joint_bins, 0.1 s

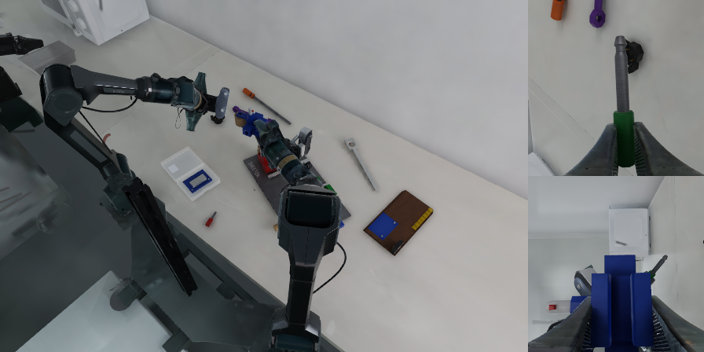R joints 34 112 -54 -45 -62 117, 321 82 223, 31 95 -1, 0 -1 -100, 34. L joints -17 79 -46 48 50 12, 313 312 172, 50 40 -77, -70 -34 -63, 12. Camera -153 -356 907, 44 39 -81, 67 -75 0

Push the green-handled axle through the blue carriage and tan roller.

128 128 128 128 128 128 0 122 126 127 133 131 136 0
